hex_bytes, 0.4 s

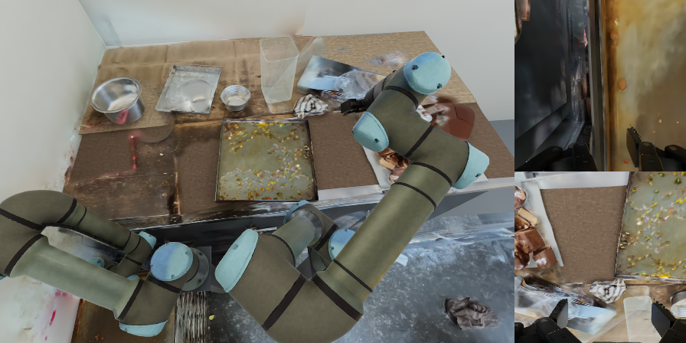R 303 607 522, -2 88 47, -100 1 -5, 88. L -612 1273 118, 0 100 1, 10 1 -100, 40. Camera 1321, -2 89 46, 100 2 0

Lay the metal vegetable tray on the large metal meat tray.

68C7FD5448008008000008047D44078008008008D4
